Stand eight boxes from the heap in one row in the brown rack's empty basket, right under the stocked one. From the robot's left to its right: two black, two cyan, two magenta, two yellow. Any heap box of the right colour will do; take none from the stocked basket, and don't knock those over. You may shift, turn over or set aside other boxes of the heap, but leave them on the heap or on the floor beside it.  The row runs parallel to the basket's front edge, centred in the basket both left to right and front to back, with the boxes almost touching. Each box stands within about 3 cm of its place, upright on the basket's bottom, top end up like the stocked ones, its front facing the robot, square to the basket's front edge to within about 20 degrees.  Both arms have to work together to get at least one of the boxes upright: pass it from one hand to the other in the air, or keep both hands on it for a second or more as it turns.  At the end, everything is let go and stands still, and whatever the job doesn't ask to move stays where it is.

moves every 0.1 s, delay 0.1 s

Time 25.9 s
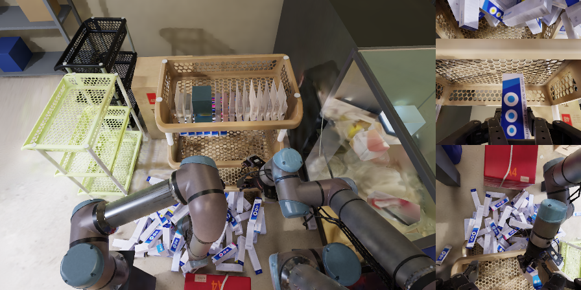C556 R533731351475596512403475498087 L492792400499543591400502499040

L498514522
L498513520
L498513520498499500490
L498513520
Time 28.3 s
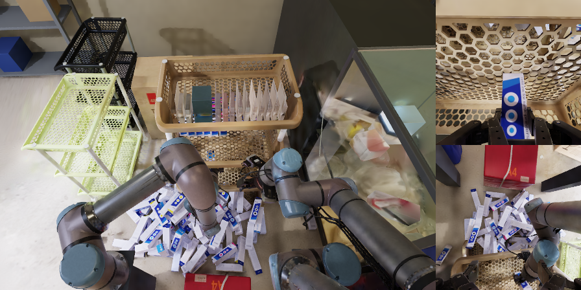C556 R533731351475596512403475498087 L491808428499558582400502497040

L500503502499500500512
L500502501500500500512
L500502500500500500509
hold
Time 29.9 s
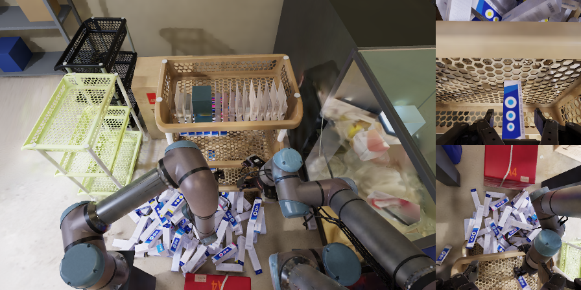C556 R533731351475596512403475498087 L491807417499558581400502497064

L503494480
L503494480
L503494480
L503493479
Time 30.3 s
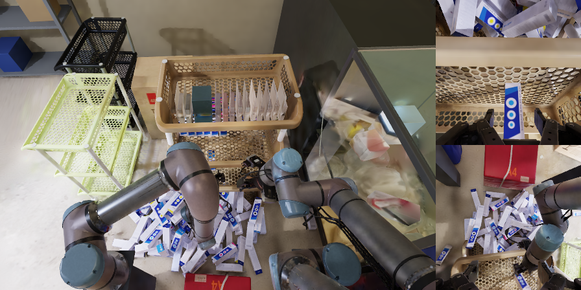C556 R533731351475596512403475498087 L492805412499559581400502497064

L503493479
L503493480
L503491481
L503489482
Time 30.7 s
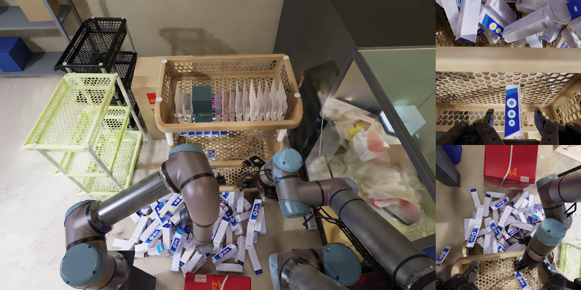C556 R533731351475596512403475498087 L492803407499559581400502497064

L503486482
L502488485
L502485487
L502483488
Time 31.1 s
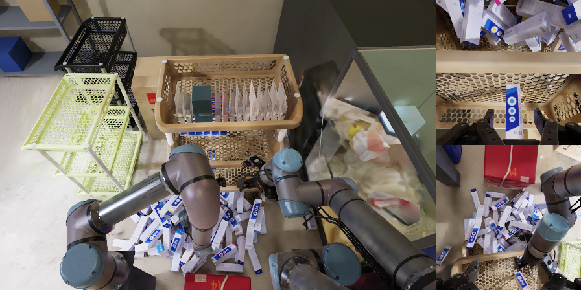C556 R533731351475596512403475498087 L493800403499559581400502497064

L502481489
L502479490
L501484492
L501489494
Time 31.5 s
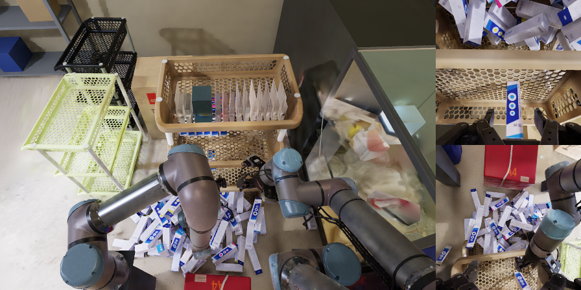C556 R533731351475596512403475498087 L493796400499559581400502497064

L500494497
L500497498
hold
hold
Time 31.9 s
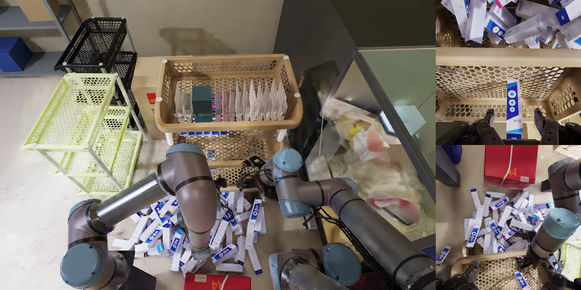C556 R533731351475596512403475498087 L493794399499559581400502497064

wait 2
L501501499
L501503497500499498500
L502506493500498495500
L502510488499496492500
L502515483498494489500
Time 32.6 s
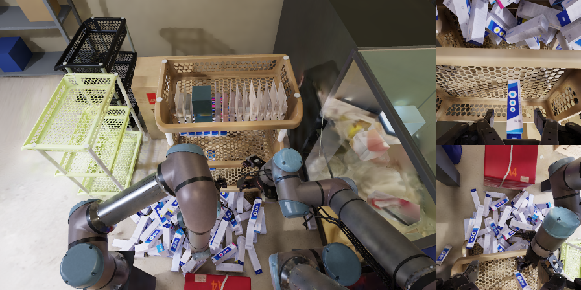C556 R533731351475596512403475498087 L494794398499559581400503496064

L502520477497493486500
L502524473496491483500
L502527468495489480500
L501529465494487478500
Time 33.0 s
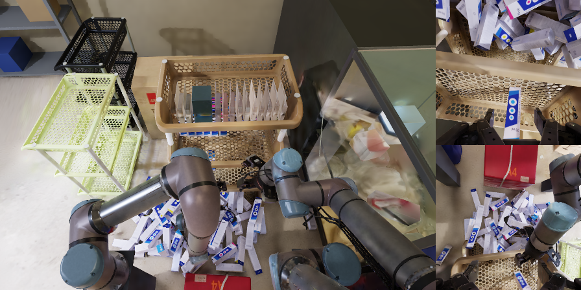C556 R533731351475596512403475498087 L494798393501561579401514491064

L500531461493485476500
L499532459492484475500
L498533457491483474500
L496534456491481473500
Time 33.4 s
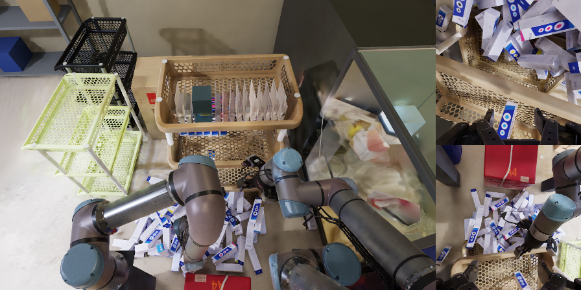C556 R533731351475596512403475498087 L494805385504565576408532478064

L495534455490480473500
L493533454490479474500
L492532455490479474500
L490530455489478475500
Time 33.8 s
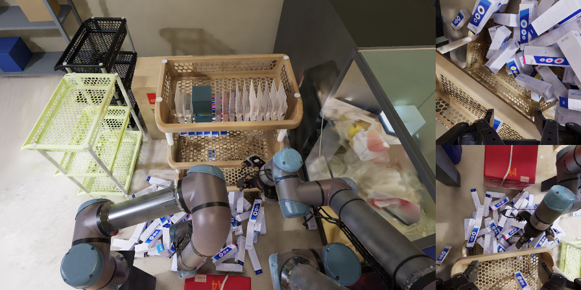C556 R533731351475596512403475498087 L493813374508570571422549460064

L489528457489478476500
L488526459489478478500
L487524461490479479500
L487522464491479481500
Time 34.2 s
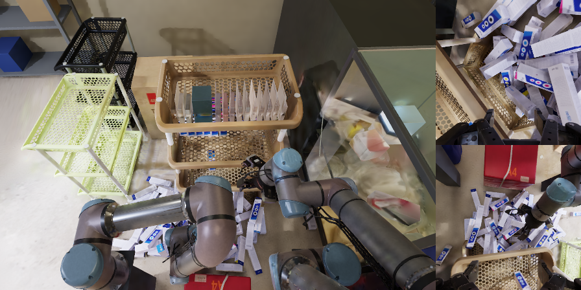C556 R533731351475596512403475498087 L490819364510575565442558443064

L487520467491481483500
L487518470492482485500
L488516474493484487500
L489513478494486489500
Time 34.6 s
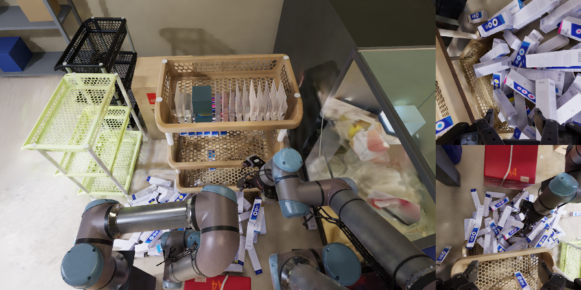C556 R533731351475596512403475498087 L487824355511578561461560430064

L491510483495489492500
L493507488496492494500
L495505492497495496500
L497503496498497498500
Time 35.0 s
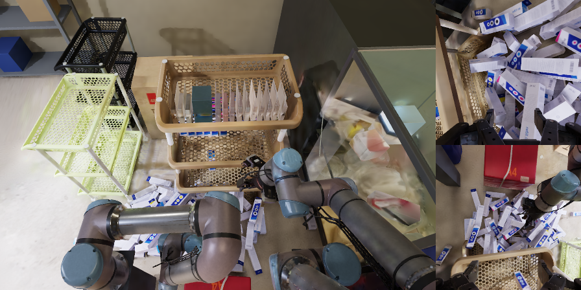C556 R533731351475596512403475498087 L485826351511580559473559424064

L498502498
L499502499
L499502499
hold
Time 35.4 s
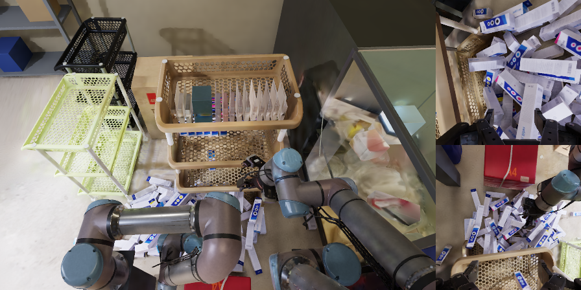C556 R533731351475596512403475498087 L485827350511581558475559423064

hold
L496502502499498499500
L488506509496492495500
L475511519491483489500
L461515530486473482500
L448518538481464475500
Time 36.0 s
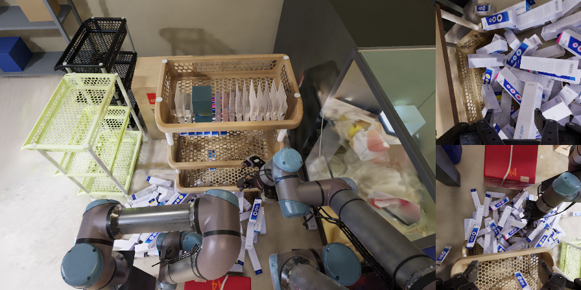C556 R533731351475596512403475498087 L482828352510582556482557420064

L437517544478456468500
L428513547477451462500
L424507547479449459500
L422500545481450457500
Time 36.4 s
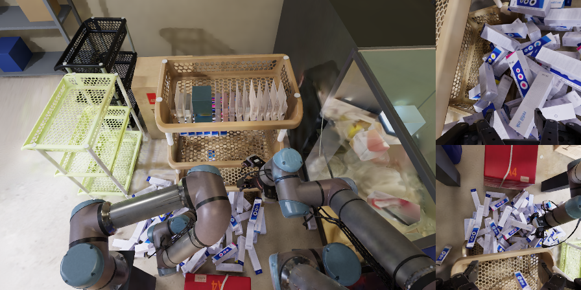C556 R533731351475596512403475498087 L468832363514589544523540411064

L424493540485453458500
L429488534489458461500
L439486527492465467500
L453487519495474475500
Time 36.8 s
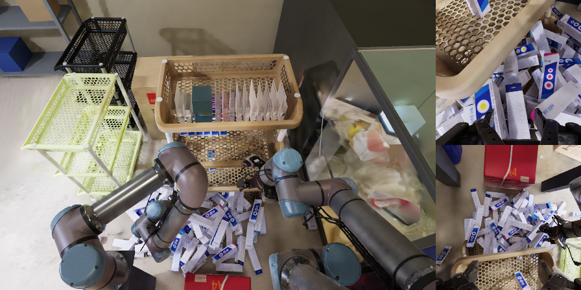C556 R533731351475596512403475498087 L451831373528588538566512426064

L469491512497483484500
L481495506499491491500
L490497503500495495500
L495499501500498498500
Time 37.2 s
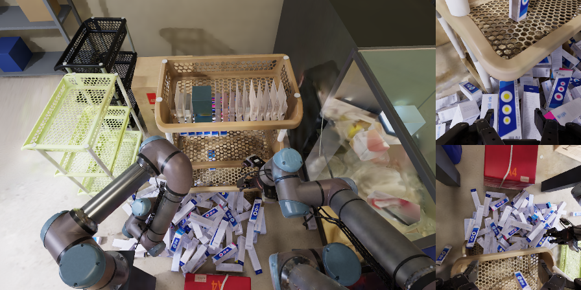C556 R533731351475596512403475498087 L442829377535584541578497438064

L498500501
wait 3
L501505503
L502510506
L504515508
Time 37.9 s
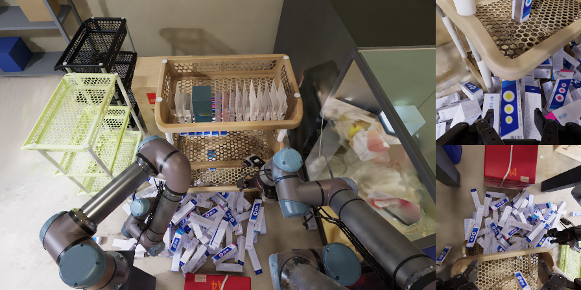C556 R533731351475596512403475498087 L442829378535584541579496439064

L505518510501499500500
L505520510
L505521511
L506521511
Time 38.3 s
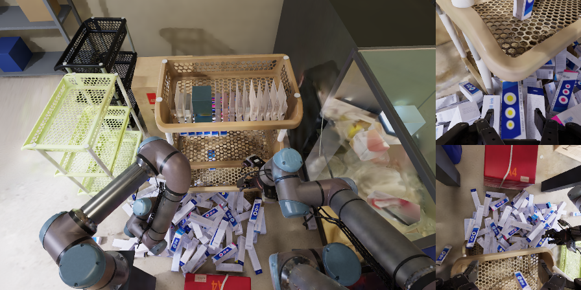C556 R533731351475596512403475498087 L443833380535584542579497439064

L507521510
L507520510
L506517508
L505515507
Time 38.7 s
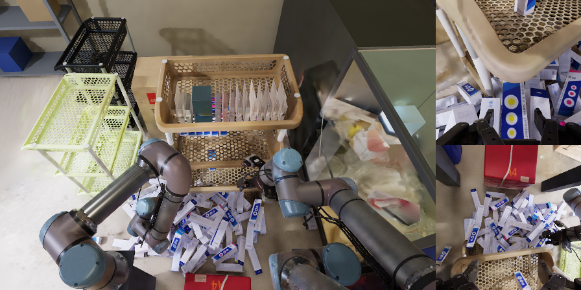C556 R533731351475596512403475498087 L444838382535584542580497440064

L504511505500500501460
L502508504500500501460
L501505502500500501460
L501503501
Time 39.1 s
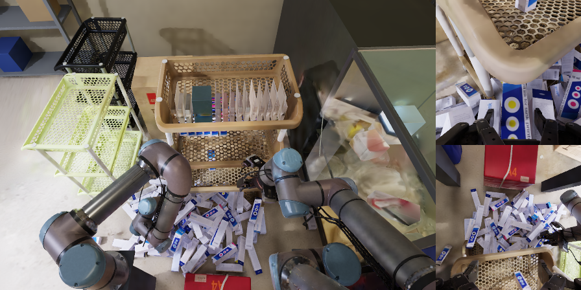C556 R533731351475596512403475498087 L446841384535584542580497440057

L500502500500500500460
L500502500500500500460
L500501499500500500460
L500501499500500500460
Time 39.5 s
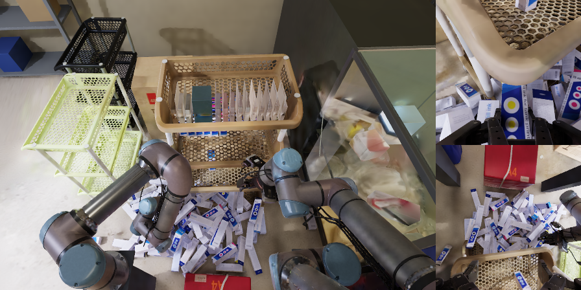C556 R533731351475596512403475498087 L446841384535584542580497440041

L498499495
L496497492
L494496489
L493495487
L493494487
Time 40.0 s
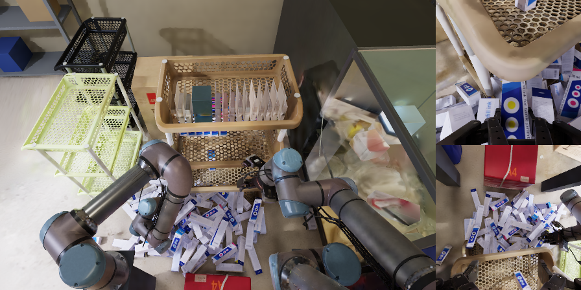C556 R533731351475596512403475498087 L445841383535584542580497440041

L494495489
L495492487
L497489486
L498487484
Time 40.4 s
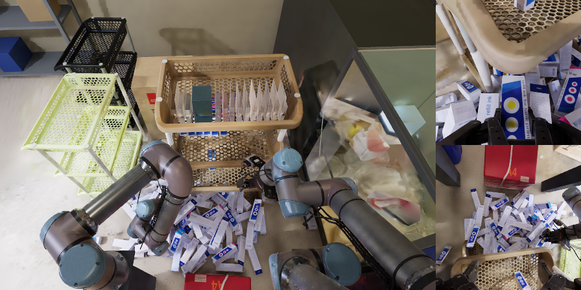C556 R533731351475596512403475498087 L444839380535584542580497440041

L499485482
L499486484
L499490488
L499493492
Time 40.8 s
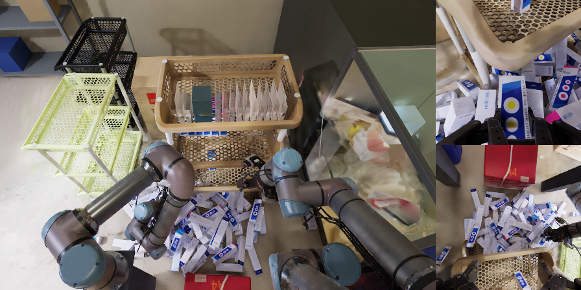C556 R533731351475596512403475498087 L443836376535584542580497440041

L499496496
L499498498
hold
hold
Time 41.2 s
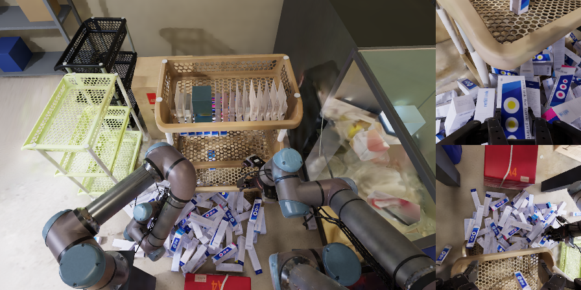C556 R533731351475596512403475498087 L443835375535584542580497440041

hold
L504499499501502502490
L515499499502507506490
L531498497505515512490
L550496494508525519490
L568492490512534525490
L583488483516542530490
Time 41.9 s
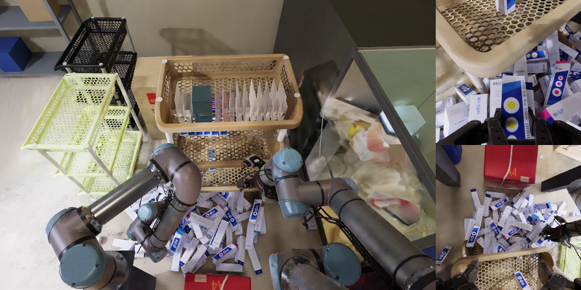C556 R533731351475596512403475498087 L449834374532585542573506431041

L593482475519548533490
L597477467522550535490
L596473460523550534490
L588472457523547531490
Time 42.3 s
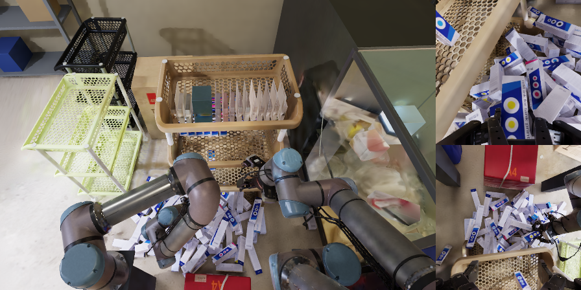C556 R533731351475596512403475498087 L470831369526586544537533413041

L576473458520541525490
L557478466516531519490
L538485476510520512490
L522491486506512507490
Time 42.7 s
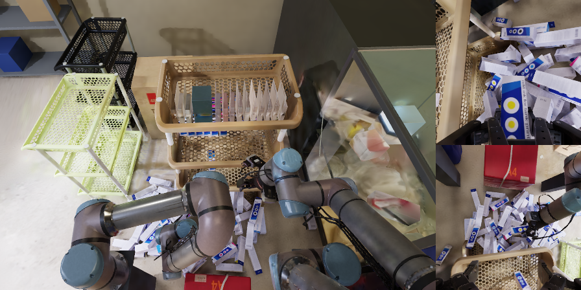C556 R533731351475596512403475498087 L488825359524583551498553415041

L511495492503506504490
L506497496502503502490
L503498498
L502499499
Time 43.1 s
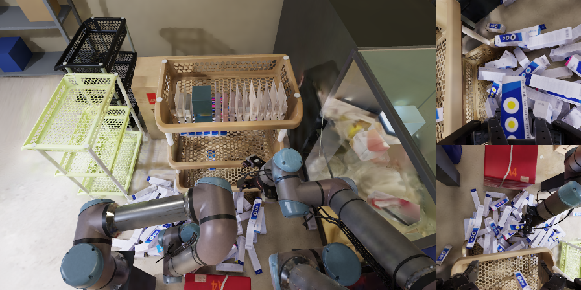C556 R533731351475596512403475498087 L492823356524582552489556418041

hold
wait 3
L502497503501501501490
L507488511504504505490
L514475522509508511490
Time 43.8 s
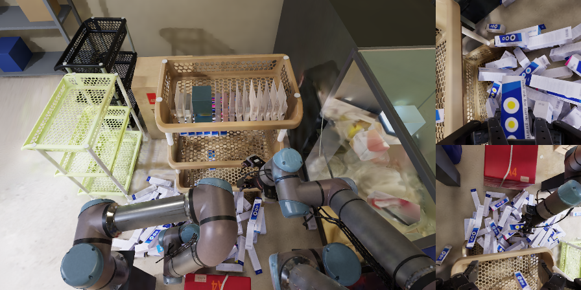C556 R533731351475596512403475498087 L492823356524582553488556418041

L521459535514513518490
L525442545518517525490
L526427552520519530490
L525417554520520533490
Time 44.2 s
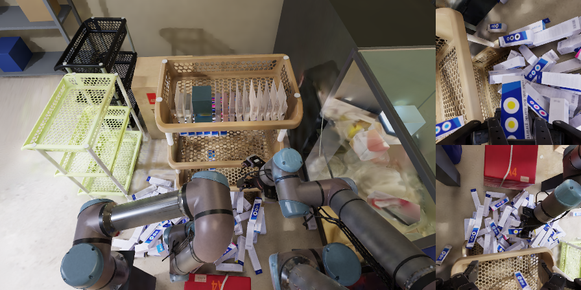C556 R533731351475596512403475498087 L497814363519578559473562426041

L520414552519519533490
L515419546516517531490
L510435535512513524490
L505456523508509517490
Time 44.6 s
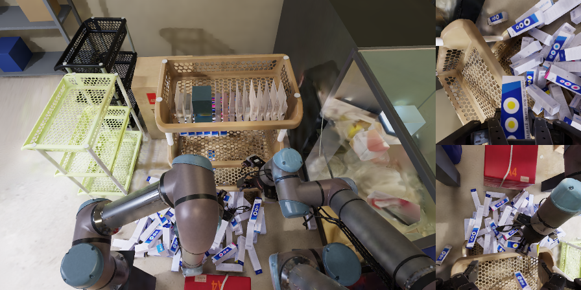C556 R533731351475596512403475498087 L503795375509571570446562444041

L502474514505505510490
L501486508503502505490
L500493504
L500497502
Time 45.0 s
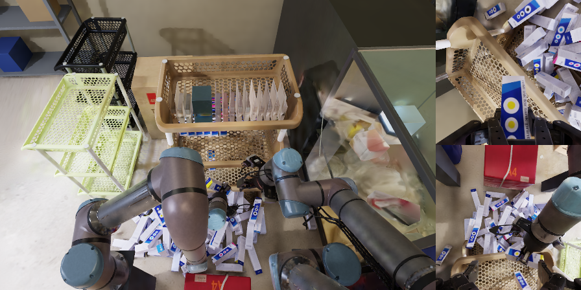C556 R533731351475596512403475498087 L504787379506568573436559451041

hold
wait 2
L502501502500501501490
L509502506501503503490
L519505513503506507490
